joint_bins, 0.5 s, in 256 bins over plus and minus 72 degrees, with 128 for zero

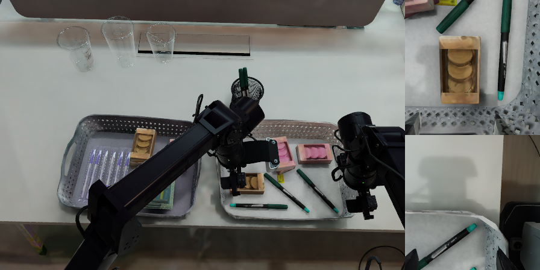R joints 1 96 77 -70 17 90, 305 -344 110, -1 -28 -96, -100 -2 1, 61. L joints -45 141 140 -77 11 43, 351 -81 98, 0 -27 -96, -100 -3 1, 62. Camera 16 5 870, 49 0 -87, 3 -100 1

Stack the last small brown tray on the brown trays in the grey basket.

128 128 128 128 128 128 181 126 136 128 136 128 126 181
